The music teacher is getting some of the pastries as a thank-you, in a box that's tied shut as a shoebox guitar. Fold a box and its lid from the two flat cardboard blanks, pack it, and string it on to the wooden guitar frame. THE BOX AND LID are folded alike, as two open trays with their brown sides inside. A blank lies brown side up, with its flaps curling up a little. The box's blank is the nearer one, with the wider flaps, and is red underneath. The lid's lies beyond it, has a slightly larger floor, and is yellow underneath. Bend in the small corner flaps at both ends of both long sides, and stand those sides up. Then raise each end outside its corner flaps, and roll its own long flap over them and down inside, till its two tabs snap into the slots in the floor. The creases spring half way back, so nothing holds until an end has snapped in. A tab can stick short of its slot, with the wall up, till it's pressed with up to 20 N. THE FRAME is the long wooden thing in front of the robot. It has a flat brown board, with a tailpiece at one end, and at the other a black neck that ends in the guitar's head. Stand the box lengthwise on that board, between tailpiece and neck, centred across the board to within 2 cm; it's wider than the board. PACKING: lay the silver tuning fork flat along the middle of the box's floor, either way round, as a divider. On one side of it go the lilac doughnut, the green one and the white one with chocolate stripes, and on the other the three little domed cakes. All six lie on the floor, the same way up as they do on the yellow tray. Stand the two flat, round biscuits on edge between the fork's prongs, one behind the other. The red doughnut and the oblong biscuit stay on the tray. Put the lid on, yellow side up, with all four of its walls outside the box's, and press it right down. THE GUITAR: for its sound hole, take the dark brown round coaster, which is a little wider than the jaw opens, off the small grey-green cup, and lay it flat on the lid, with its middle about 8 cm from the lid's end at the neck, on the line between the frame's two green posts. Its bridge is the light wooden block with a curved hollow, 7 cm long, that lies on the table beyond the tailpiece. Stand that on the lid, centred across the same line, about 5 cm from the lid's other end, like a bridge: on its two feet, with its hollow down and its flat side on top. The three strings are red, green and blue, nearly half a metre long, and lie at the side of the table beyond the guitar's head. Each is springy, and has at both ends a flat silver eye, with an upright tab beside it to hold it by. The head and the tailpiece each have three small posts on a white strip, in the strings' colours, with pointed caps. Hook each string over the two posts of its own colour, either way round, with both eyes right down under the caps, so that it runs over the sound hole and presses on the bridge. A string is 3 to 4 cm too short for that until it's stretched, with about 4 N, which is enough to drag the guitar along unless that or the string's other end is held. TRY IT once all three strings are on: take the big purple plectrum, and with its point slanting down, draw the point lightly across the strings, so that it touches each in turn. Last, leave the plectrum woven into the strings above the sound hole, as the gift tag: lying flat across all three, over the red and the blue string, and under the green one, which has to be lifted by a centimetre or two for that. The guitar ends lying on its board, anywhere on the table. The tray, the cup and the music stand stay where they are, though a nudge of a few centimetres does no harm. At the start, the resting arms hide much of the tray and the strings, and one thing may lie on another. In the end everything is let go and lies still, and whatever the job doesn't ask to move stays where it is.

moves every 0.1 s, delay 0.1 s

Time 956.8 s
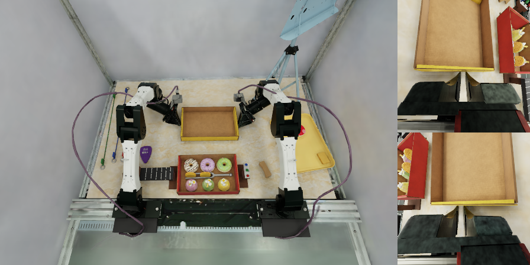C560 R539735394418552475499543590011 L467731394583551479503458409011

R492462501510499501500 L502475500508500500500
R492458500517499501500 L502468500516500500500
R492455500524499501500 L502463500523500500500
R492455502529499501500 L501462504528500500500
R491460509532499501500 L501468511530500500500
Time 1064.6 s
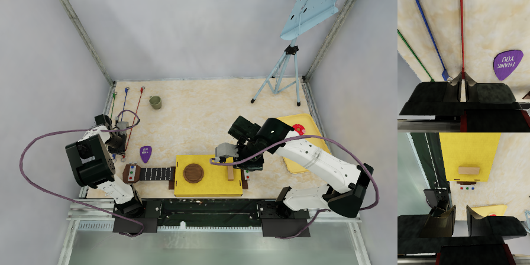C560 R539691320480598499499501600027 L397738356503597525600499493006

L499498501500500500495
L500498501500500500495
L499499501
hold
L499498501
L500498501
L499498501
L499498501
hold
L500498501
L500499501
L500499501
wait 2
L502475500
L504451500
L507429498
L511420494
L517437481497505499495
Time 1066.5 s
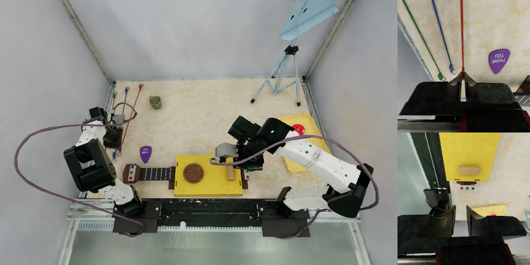C560 R539691320480598499499501600027 L396723359501596530600501493006

L523458470493510497495
L525480464491518496495
L524489466492524495495
L523492472495529496495
L522492475497531496495
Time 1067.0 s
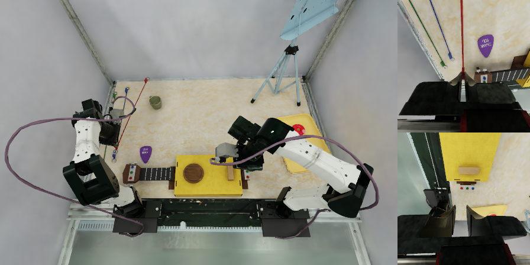C560 R539691320480598499499501600027 L401708352506596527598499480006

L523494475499532496495
L524496473499533495495
L525499472498533495495
L527503469497534495495
L528505467496534494495
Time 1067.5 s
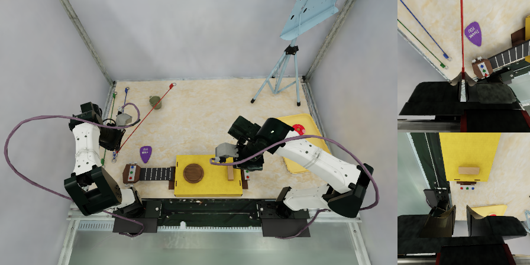C560 R539691320480598499499501600027 L406703345516596525586499449006

L528505467495534494495
L527504467496533494495
L527505467496533494495
L527507465495533493495
L527508465495533493495
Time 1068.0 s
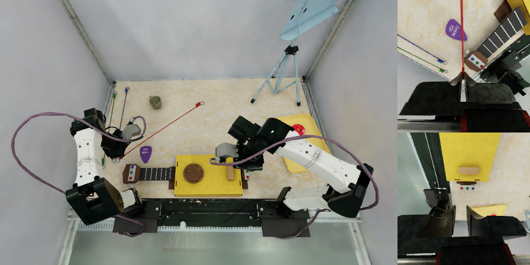C560 R539691320480598499499501600027 L413702337525595517562497422006

L527510466495533493495
L526512465495533493495
L525514465495533493495
L524515466494532493495
L520513472494525493495
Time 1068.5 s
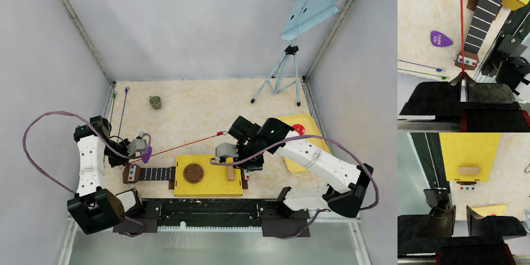C560 R539691320480598499499501600027 L419704328531595507530497405006

L518514475494521494495
L516514478495517495495
L516515478494516495495
L513515481494512496495
L510515484494508497495
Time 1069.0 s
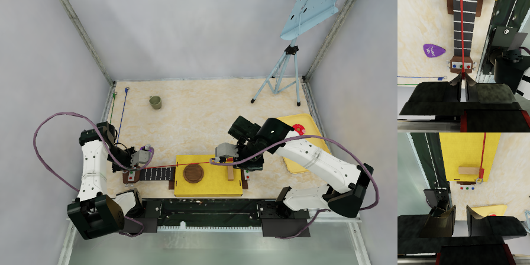C560 R539691320480598499499501600027 L422707324533594499508496400006

L509516486494505498495
L507516489495503499495
L506516490495502499495
L504514490495501499495
L504511490495501499495
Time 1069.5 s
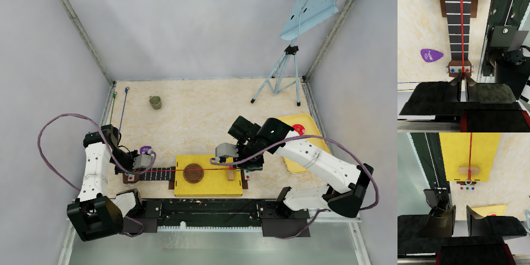C560 R539691320480598499499501600027 L424711322534594497503495400006

L504508490495501499495
L504507489494501499495
L504507488494500499495
L504507488494500499495
L503507488494500499495
L503508488494500499495
L503508488493500499495
L504508488493500499495
L504507487493500499495
L504507487493500499495
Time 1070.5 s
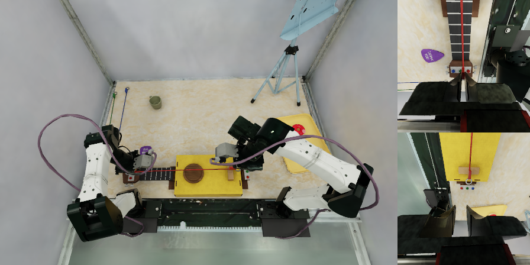C560 R539691320480598499499501600027 L424711323533594498503497400006

L503507488493500499495
L503507488493500499495
L504508486493501499495
L504510484491501498495
L504510484491501499495
L504509484492501499495
L503507487493500499495
L503506489494500499495
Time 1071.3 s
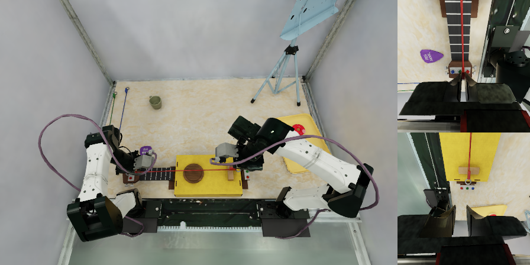C560 R539691320480598499499501600027 L424712323534594497503496400006

L503506489494500499495
L503506489494500499495
L502506489494500499495
L502506489494500499495
L502506490494500499495
L503506490494501499495
L503506490494501499495
L503505490494500499495
L502506490494500499495
L502506490494500499495
L502506490494500499495
L503506490494500499495
L503506490494500499495
L502505491495500499495
L502503492496500499495
L502503492496501499495
L502503492496501499495
L502503492496501499495
L502503492496501499495
L502503492496501499495
L502503492496501499495
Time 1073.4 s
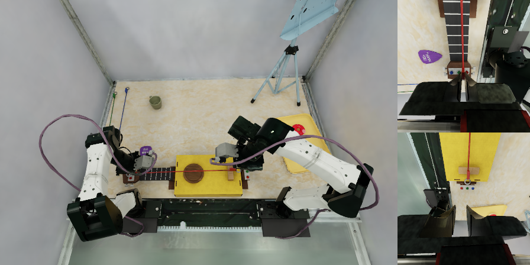C560 R539691320480598499499501600027 L424712322534594496503494400006

L502502493496501499495
L502502493496501499495
L502502494496501500495
L502502494497500500495
L501502494497500500495
L501502494497500500495
L501502494497500500495
L501502494497500500495
L501502494497500500495
L501502494497500500495
L501502495
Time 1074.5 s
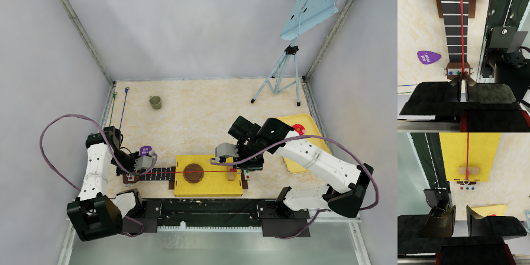C560 R539691320480598499499501600027 L425713321534594494502493400006

L500501496
L500500497
L500500498
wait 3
R496505500 L499501498
R491510500 L499502497498500500495
R487516500 L499506498
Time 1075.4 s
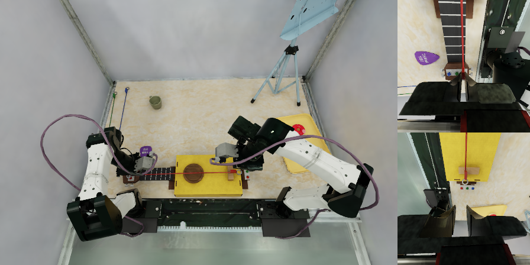C560 R539691320480598499499500600027 L425713320534594493502491400006

R485521500 L499509498
R485523501 L499512500
R484522502 L499513503
R483521502 L499513506502501502495
R483521501 L499514505
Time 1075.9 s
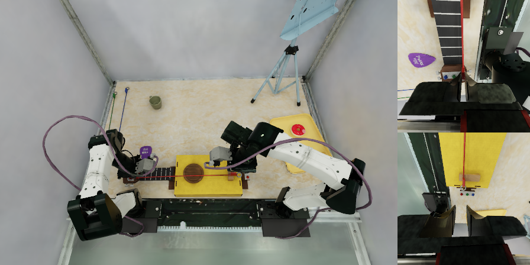C560 R534697320480598499497501600027 L425717319534593490502489401006

R488516501 L499510503
R489516501 L498506504
R491515501 L498502506
R491516500 L498502506
R493513500 L498502506
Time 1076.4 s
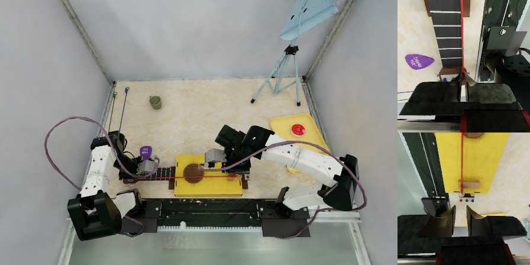C560 R530701320480598499497500600027 L425719318534594489502488401006

R494511500 L498502506
R494511500 L498502506
R494513499 L498502505
R494514499 L498502504
R495513499 L498502504
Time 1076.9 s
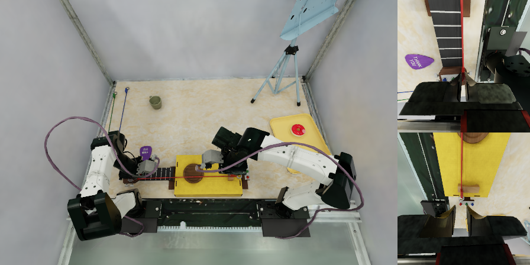C560 R527704320479598499497500600027 L425719318534594489502488401006

R497510500 L498502504
R499508499 L498501504
R500507499 L498501504
R501507499 L498501504
R501507499 L498501504
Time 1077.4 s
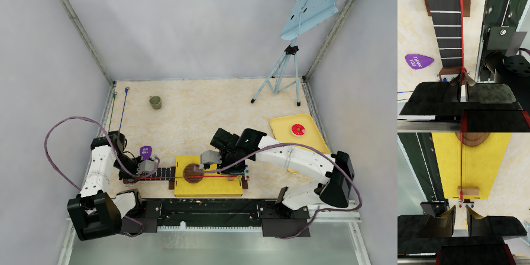C560 R526705321479598500498500600027 L425719318534594489502488401006

R501507498 L498501504
R501507498 L498501504
R501507498 L499501504
R502507498 L499501504
R502507498 L499501504
R501506499 L498501504
R500504499 L498501504
R500504499 L499501504
R501504499 L499501504
R501503500 L499501504
R501503500 L499501504
R501503499 L499501504
R501503499 L499501504
R501503499 L498501503
R501503499 L498501503
R501503500 L499501503
R500511501 L500501502
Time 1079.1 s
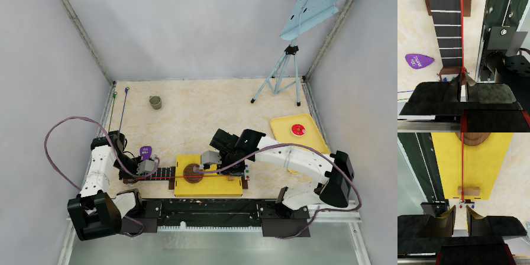C560 R526706320480598499498500600027 L425719318533594490502488401006

R499517502 L500500501
R498519502 L499500501500500500495
R497517503 L499501501
R496513504
R497511503
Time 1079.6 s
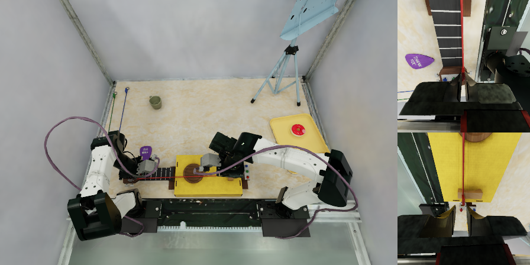C560 R526711320481598499499501600027 L425719318533594490502488401006

R498507503
R499507503
R499508503
R500511502
R500510502
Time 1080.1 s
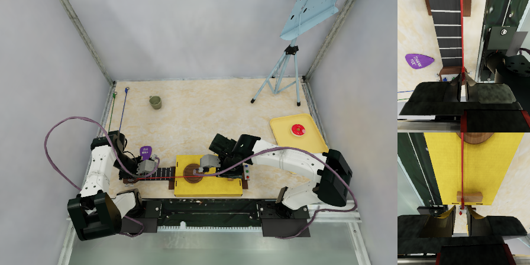C560 R526714320480598499499501600027 L425719318533594490502488401006

R500507502
R499503503
R500502502
R500501502
R501501502
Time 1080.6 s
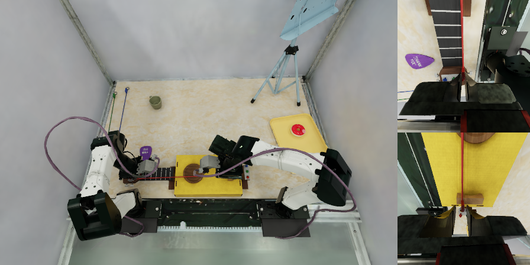C560 R525716320480598499499500600027 L425719318533594490502488401006

R501501502
R501501502
R501501501
R501501501
R501501502
R501501501
R501501501
R501501501
R502502502500501501500
R502503503
R502502503
R501500502
R500498502
R500498501
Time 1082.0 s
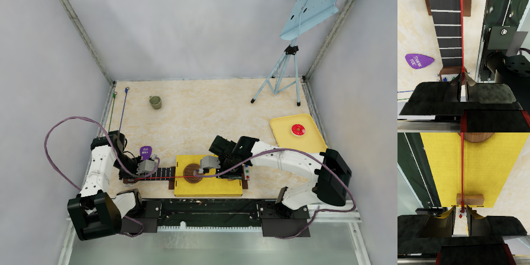C560 R526717320480598499499500600027 L425719318533594490502488401006

R500498501
R500498501
R500498501
R500498501
R500498501
R500498501
R500498501
R500498501
R500498501
R500498501
R500498501
R500498501
R500498501
R499497501
R499497501
R499497501
R499497501
R499498500
R499499500
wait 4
R500499500500499500486
R500499500500499500486
R500499500500500500490
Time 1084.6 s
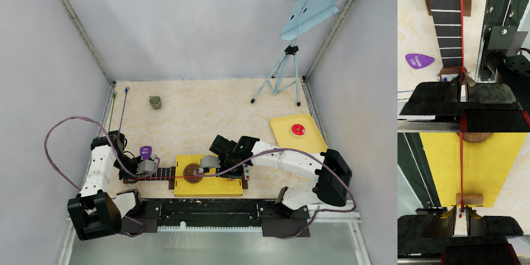C560 R526717321480598500499500600018 L425719319533594490502488401006

hold
hold
hold
R499499500500499500487
R499499500500499500487
R500499500500500500493
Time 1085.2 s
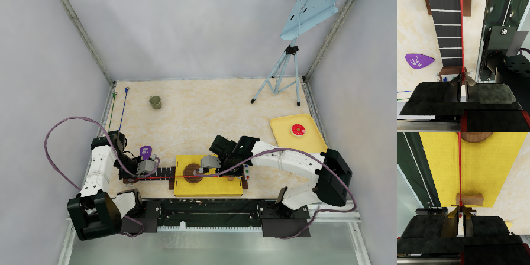C560 R526717321480598500499500600008 L425719319533594490502488401006

R500499500500500500493
R500499500500500500493
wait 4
R501495500 L500500500
R503490500 L499500500
R507490499500500502493 L498500500
R510491499500500504493 L497500500
R514494499500499505493 L497500500
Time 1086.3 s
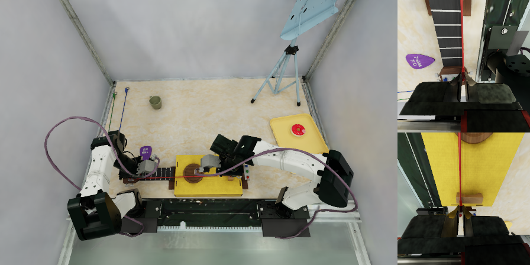C560 R526715321477597500500500600007 L425719319533594490502489401006

R519500498500499504493 L496500500
R523506496499498501494 L495500500
R523507496499498501494 L494500500
R522507496499497501494 L494500499
R523507496499497501494 L493500500
